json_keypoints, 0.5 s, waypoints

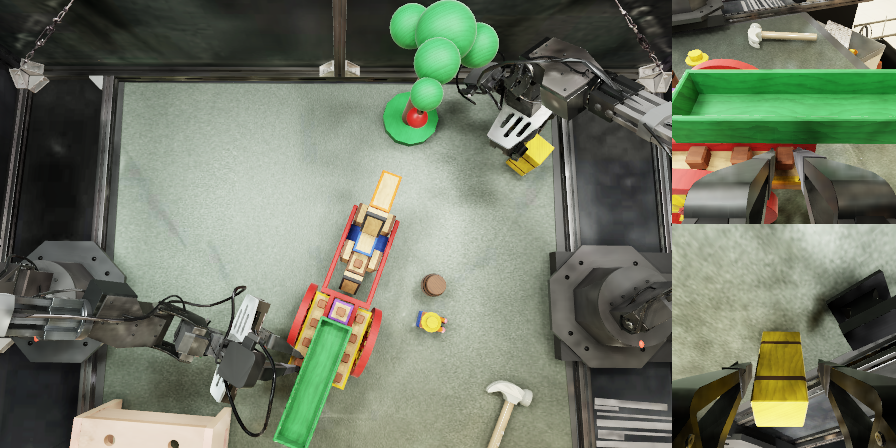R 277 -328 56, -22 -25 -94, 76 -65 0, 54. L -89 63 103, -30 -82 -49, -94 34 -1, 11. Camera 14 -3 861, 15 1 -99, 1 -100 0
{"right": {"points": [303.7, -297.3, 169.4, 249.3, -303.6, 56.5, 305.0, -351.7, 56.3]}, "left": {"points": [-53.1, 161.4, 161.9, -103.3, 68.6, 102.6, -74.0, 57.9, 102.8]}}

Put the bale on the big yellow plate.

{"right": {"points": [303.1, -299.0, 165.2, 248.0, -305.3, 52.6, 303.9, -354.0, 52.3]}, "left": {"points": [-53.1, 161.3, 162.0, -97.9, 66.7, 102.6, -79.1, 59.8, 102.7]}}
